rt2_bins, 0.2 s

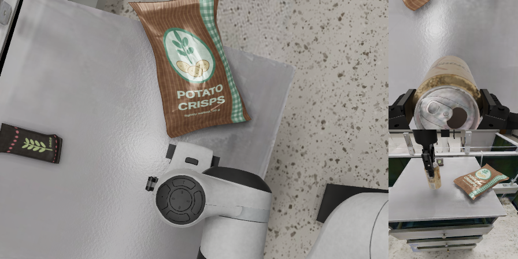R 554 71 144, 1 0 -100, -100 -3 -1, 63. Camera 547 23 1289, 2 -6 -100, -95 -30 0

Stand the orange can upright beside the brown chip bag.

0 162 115 130 128 128 128 66
